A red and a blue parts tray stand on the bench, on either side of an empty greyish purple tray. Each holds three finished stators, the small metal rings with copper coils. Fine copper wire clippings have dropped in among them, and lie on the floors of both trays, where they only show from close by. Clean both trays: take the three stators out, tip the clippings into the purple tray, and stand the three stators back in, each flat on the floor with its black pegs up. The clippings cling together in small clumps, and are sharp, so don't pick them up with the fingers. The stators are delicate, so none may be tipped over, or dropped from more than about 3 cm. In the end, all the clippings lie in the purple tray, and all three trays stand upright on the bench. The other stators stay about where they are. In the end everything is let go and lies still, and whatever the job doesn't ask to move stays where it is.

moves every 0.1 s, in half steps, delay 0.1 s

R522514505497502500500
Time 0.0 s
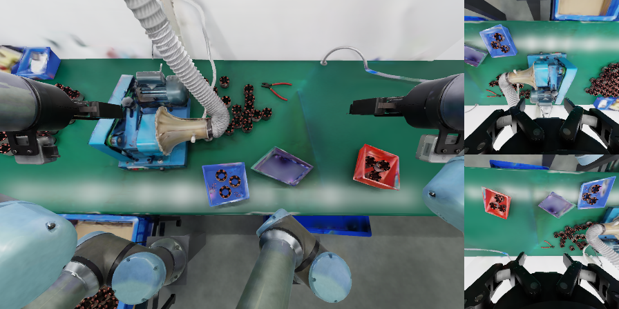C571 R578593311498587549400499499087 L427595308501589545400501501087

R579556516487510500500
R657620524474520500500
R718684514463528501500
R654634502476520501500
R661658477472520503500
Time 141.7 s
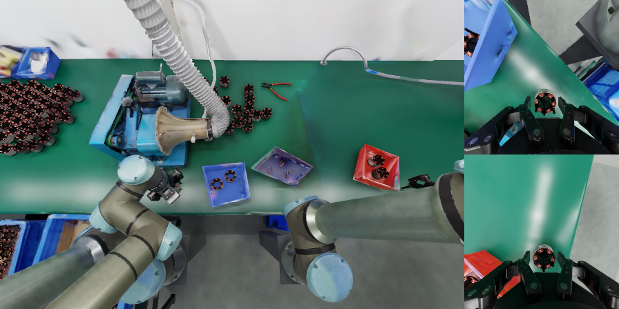C571 R680692271501600500518500402066 L440692279500600500430500428065

hold
hold
hold
hold
R500502500500500500469 L498500499500500500469
R500500500500500500469 L498500499500500500469
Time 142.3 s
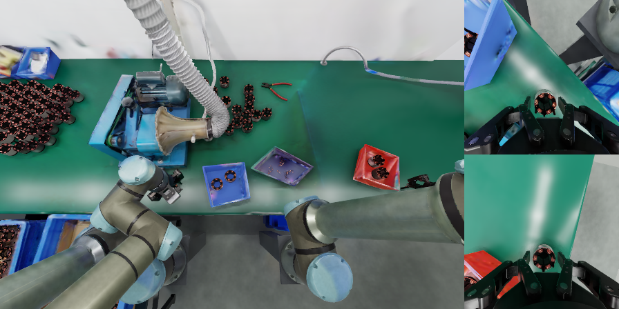C571 R680693271500600500519500402066 L440692279500600500430500428065

R500500500500500500469 L500500500500500500470
R500498500500500500484 L500500500500500500484
R502474501500500500485 L500474500500500500485
R502448501500500500485 L500448500500500500485
R504410501 L500410503
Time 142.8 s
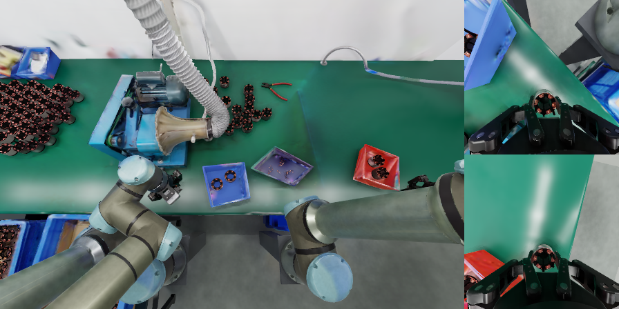C571 R680691271500600500519500402050 L440690279500600500430500428050

R502394501 L500396503
R485402516500504500490 L524404501501506498490
R465426531500508500490 L548426500501512498490
R463462534500508500490 L555464498500514500490
R476482524 L543482501500510500490
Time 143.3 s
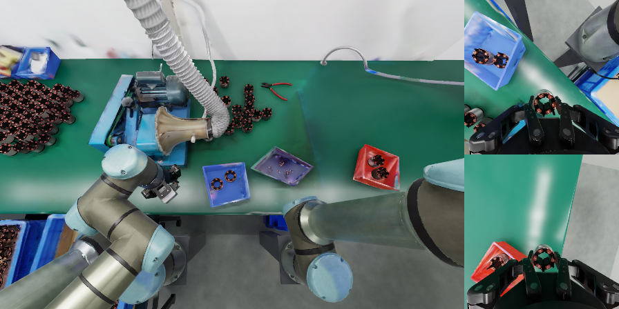C571 R676672274500600500516500401050 L445671279500600500427500432050

R485498516500504500490 L533498500500508500490
R485498516 L534498502500506500490
R489498511 L524498501
R489498511500502500490 L523498500500504500490
R489498511 L524496501501506498490
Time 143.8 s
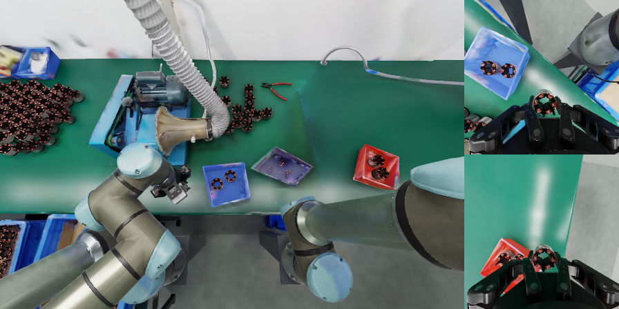C571 R672671277500600500513500401050 L453671278500600499423500436050

R485498516501504498490 L534498502501508498490
R483500515 L534498502501508498490
R489498511 L523498500
R489498511500502500490 L523496500500506500490
R487498513500504500490 L527496501500506500490
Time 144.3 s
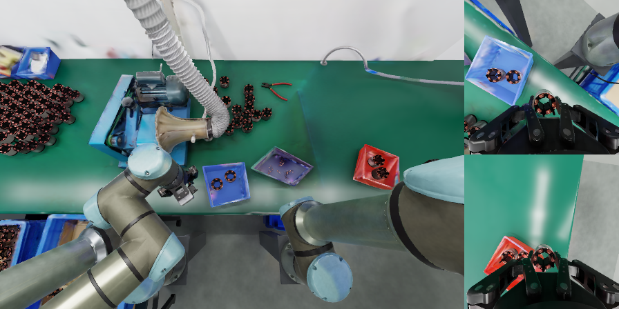C571 R670671280500600500511500401050 L458671278500600500420500440050

R483498515 L536498500500508500490
R483498515500504500490 L536498500501508498490
R490498510 L523498500
R489500511 L523498500500504500490
R489500511500502500490 L524498501500504500490
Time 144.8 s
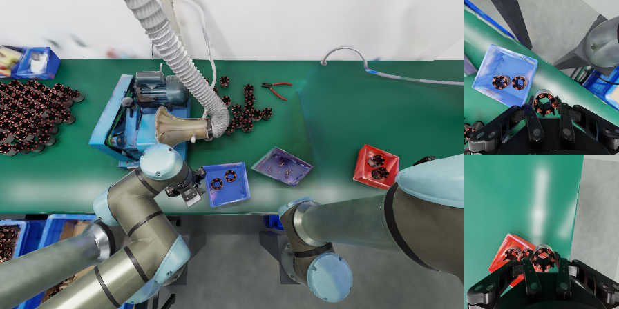C571 R667671282500600500508500400050 L464671278501600500417500444050

R485498516500504500490 L534498502500508500490
R485498516 L534496502501508498490
R489498511 L524498501
R487498510500502500490 L524496501500504500490
R489498511501504498490 L526498500500506500490
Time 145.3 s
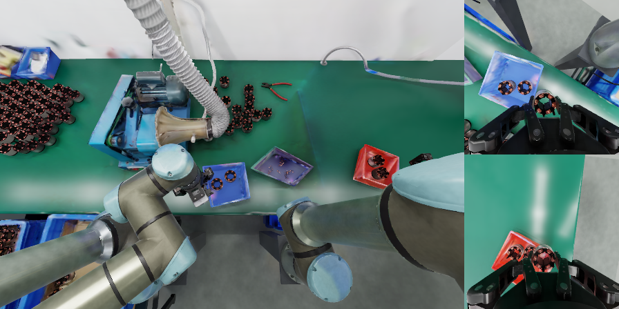C571 R664671285499600500506500400050 L471671278500600500414500448050

R483498515 L536498500500508500490
R485498516500504500490 L534498499501508498490
R489498511 L524498501
R489498511 L523496500500506500490
R489500511500502497490 L527498501500506500490
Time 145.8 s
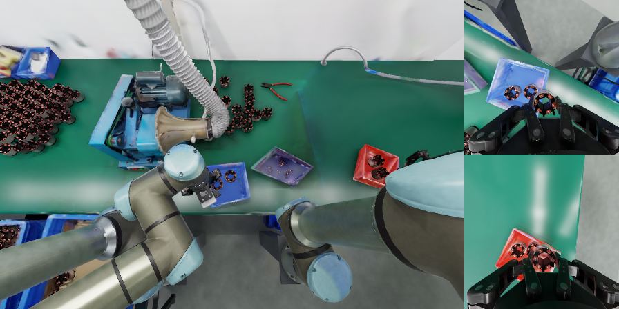C571 R661671287499600500504500400050 L477671278501600500412500453050

R483500515 L536498500500508500490
R485498516500504500490 L534498499501506498490
R490498510 L523496500
R491498511 L523496500
R490500510 L524498501
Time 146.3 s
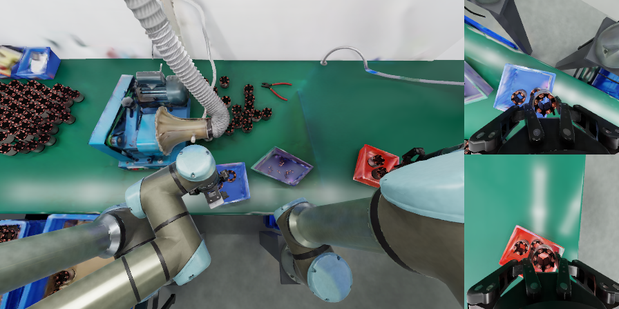C571 R658671290499600500502500400050 L483670277501600500410500457050

R486498514 L530498501
R487498513 L524498501
R489498511 L523498503
R491500508 L519498502
R475482521 L538482500
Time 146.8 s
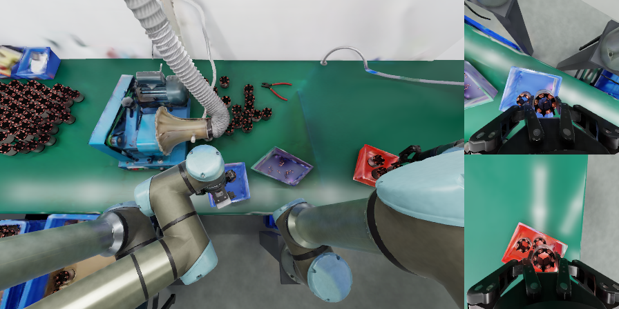C571 R656671292499600500502500400050 L488671277501600500410500457050

R460466537 L557464499
R464468533 L547468499
R486486514 L519486502
hold
hold
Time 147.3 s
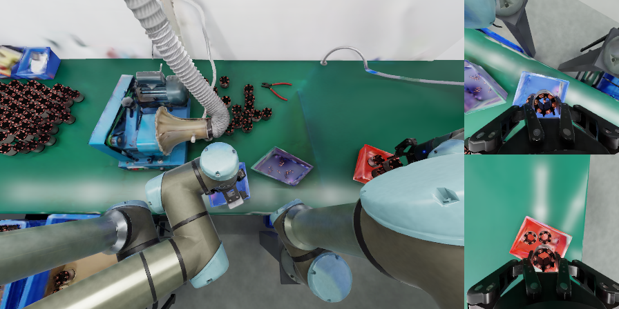C571 R650667297499600500502500400050 L495666277501600500410500456050

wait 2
R496508505 L507510501
R493516509 L513520500
R486524512 L514530498
R486522512 L513528500
R487524510 L511528499
R489524511 L511530499
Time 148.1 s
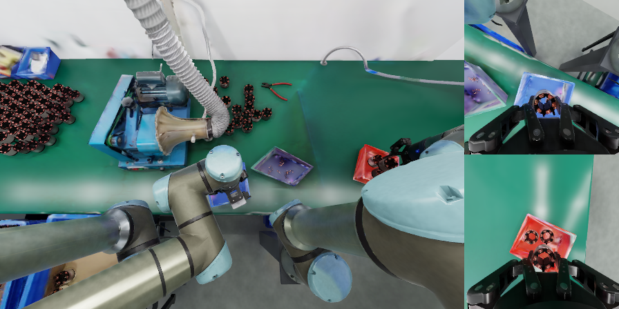C571 R649671299500600500502500400050 L498671277501600500410501457050

R488526508 L511532499
R488524508 L511530499
R492526507 L508528499
R492528507 L507530498
R493530505 L506532499
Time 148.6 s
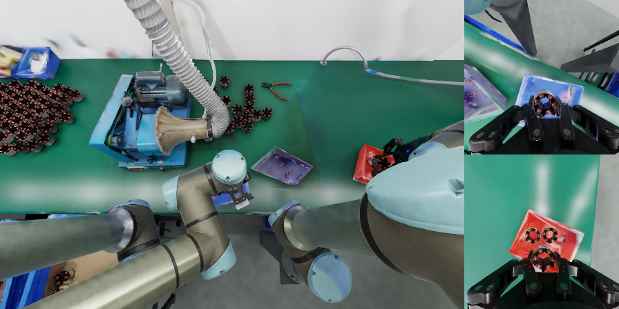C571 R647676300500600500502500400050 L500677277501600500410501457050

R492528504 L506530499
R496526502 L503526500
R497526500 L501522498
R499526502 L500520500
R499524502 L500516500
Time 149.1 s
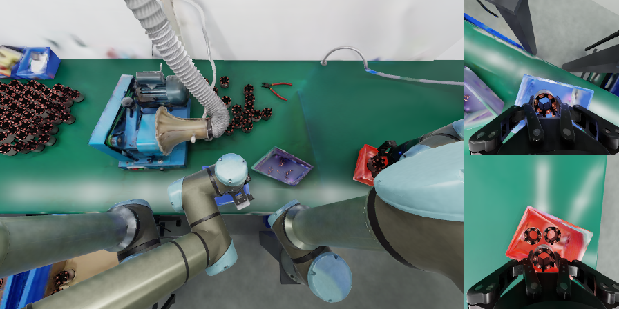C571 R646681301500600500502500400050 L501683277501600500410501457050

R497520500 L500516500
R497518500 L498514499
R497516500 L498514499
R499516502 L498512499
R497514500 L500510500
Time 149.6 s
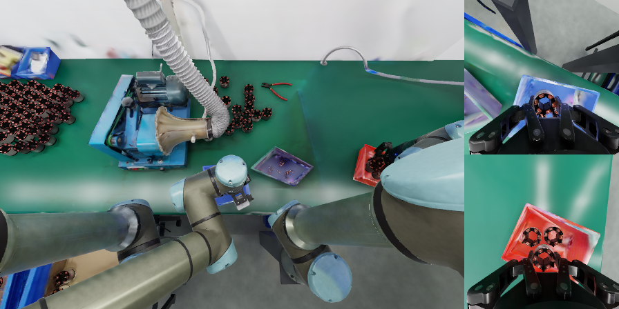C571 R646685301500600500502500400050 L501686277501600500410501456050

R497514500 L500508500
R497512500 L500508500
R497512500 L498508499
R497510500 L498508499
R497510500 L498506499
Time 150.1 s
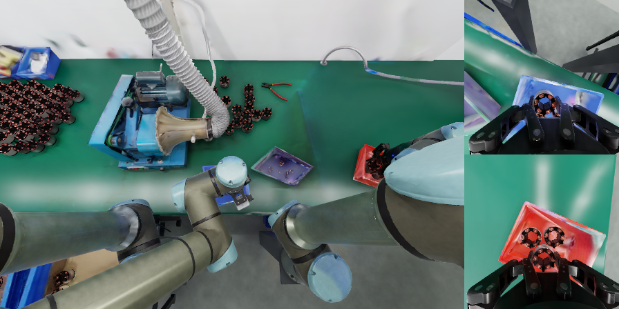C571 R646688301500600500502500400050 L501688277501600500410501456050

R499508502 L500506500
R499508502 L500506500
R497506500 L500506500
R497506500 L498506499
R497508500 L498506499
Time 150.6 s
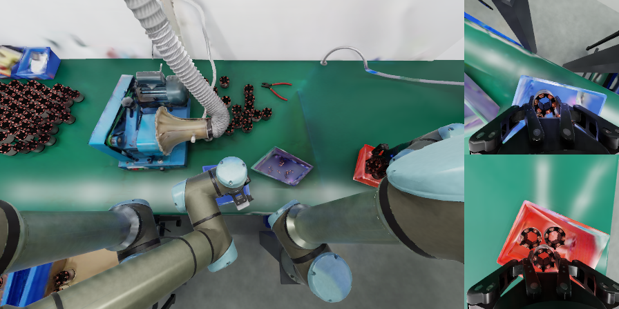C571 R646689301500600500502500400050 L502689277501600500410501456050

R499508502 L498506499
R497508500 L500504500
R497506500 L500504500
R497508500 L500504500
R499508502 L500506500
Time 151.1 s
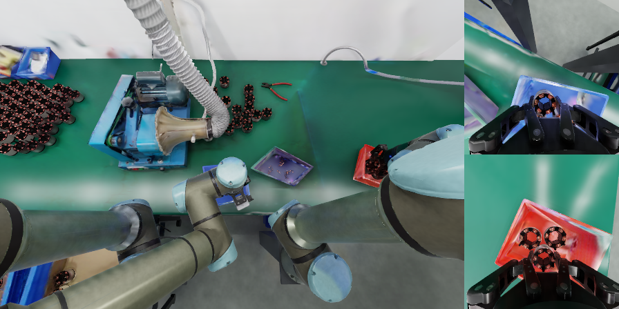C571 R646691301500600500502500400050 L502690277501600500410501457050

R497508500 L498506499
R497504500 L498504499
hold
hold
hold
R500502500500502500514 L498500499500500500514
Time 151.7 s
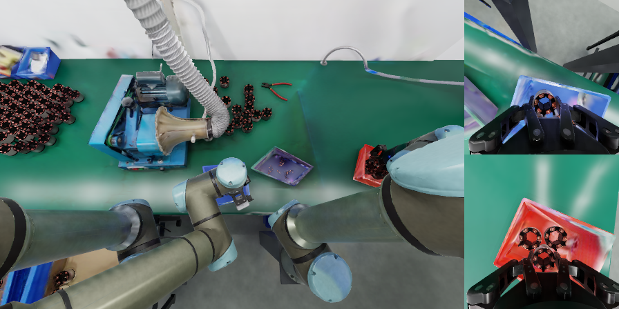C571 R646692301500600500502500400050 L502691277501600500410501456050

R500500500500502500508 L498500499500500500508
R500474500500502500508 L500474500500500500508
R498448499 L500448500
R502408501 L502408501
R502390501 L502392501
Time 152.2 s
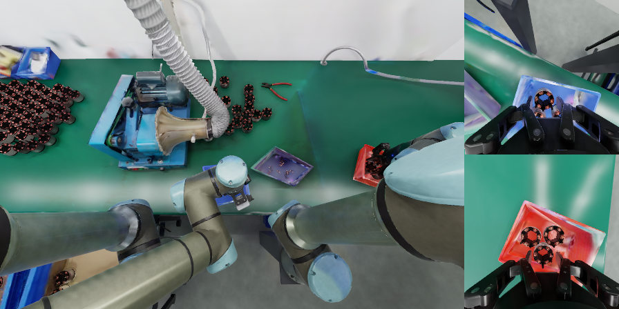C571 R646686301499600500501500400058 L501685277501600500410500456058

R503380502 L502382501
R502386501 L502386501
R502430501 L500430500
R500468500 L502468501
hold
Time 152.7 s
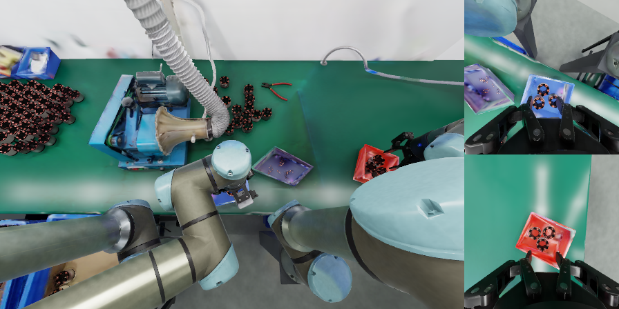C571 R646664301499600500501500400058 L501663277501600500410501456058

hold
hold
hold
hold
hold
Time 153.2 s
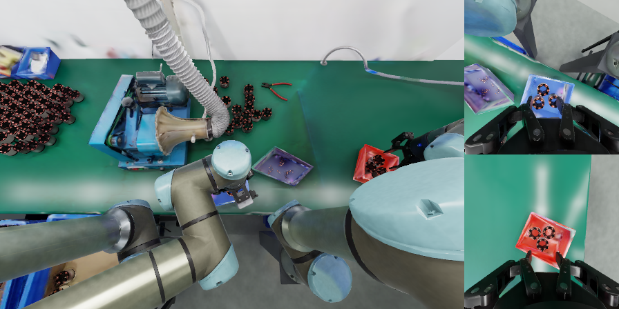C571 R646664301499600500501500400058 L501663277501600500410501456058

hold
hold
hold
hold
hold
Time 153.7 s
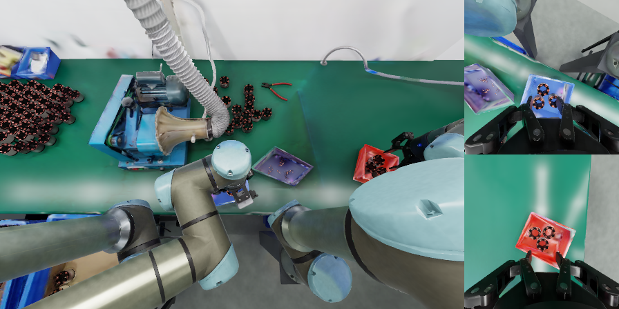C571 R646664301499600500500500400058 L501663277501600500410501456058

hold
hold
hold
hold
hold
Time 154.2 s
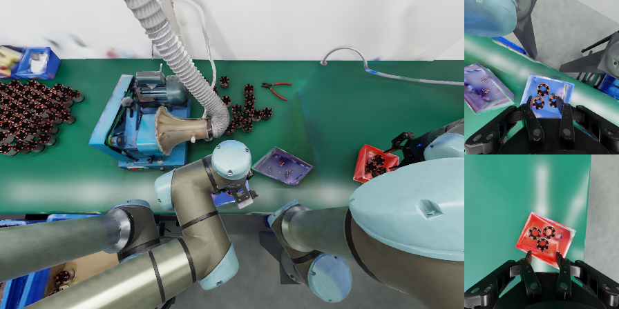C571 R646664301499600500500500400058 L501663277501600500410501456058

done
